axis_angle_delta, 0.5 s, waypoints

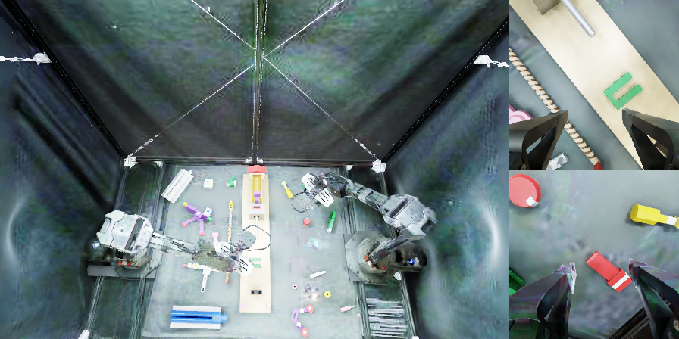R 244 -240 78, 6 14 -99, 74 66 14, 53. L -20 51 75, 25 -25 -94, -62 -79 4, 60. Camera -208 17 1216, 45 -1 -89, 2 -100 2

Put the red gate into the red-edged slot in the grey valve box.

right position: 6.0 -1.4 -1.0; rotation: -0.25 -0.07 0.97 28.5; gripper: 5.2
left rotation: -0.80 -0.39 -0.45 0.1
